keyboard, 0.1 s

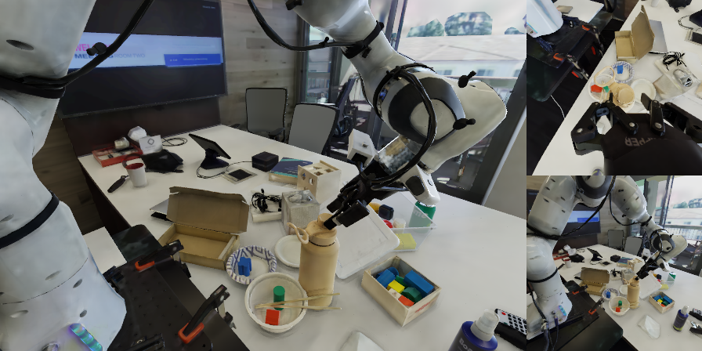R 146 329 450, -61 77 19, 33 3 94, 66. Camera 593, -1 44 90, 100 2 0

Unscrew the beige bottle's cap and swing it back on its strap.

-
